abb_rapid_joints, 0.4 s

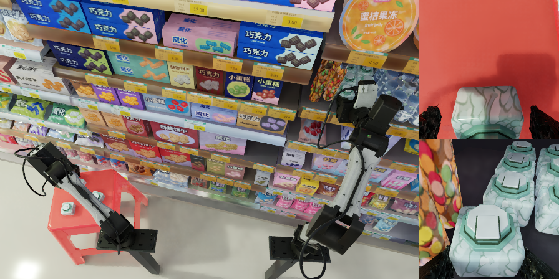R joints -27 74 81 -29 -31 -11, 386 -408 581, 94 9 -32, 9 -100 -1, 52. L joints 53 158 114 -55 5 -22, 277 653 52, -3 -19 -98, 96 -26 2, 71. Camera -262 -10 1315, 54 3 -84, 6 -100 0
T_ROB_R: MoveAbsJ [-27.1,74.4,81.1,-28.7,-30.6,-11.4], vmax, fine, tool0;
T_ROB_R: g_MoveTo 51.6;
T_ROB_L: MoveAbsJ [53.1,158.0,113.8,-55.2,5.2,-21.6], vmax, fine, tool0;
T_ROB_L: g_MoveTo 71.5;

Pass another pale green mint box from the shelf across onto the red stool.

T_ROB_R: MoveAbsJ [-30.2,64.1,76.3,-28.3,-30.4,-11.4], vmax, fine, tool0;
T_ROB_R: g_MoveTo 10.5;
T_ROB_L: MoveAbsJ [51.9,147.6,108.2,-60.5,5.5,-22.4], vmax, fine, tool0;
T_ROB_L: g_MoveTo 72.0;
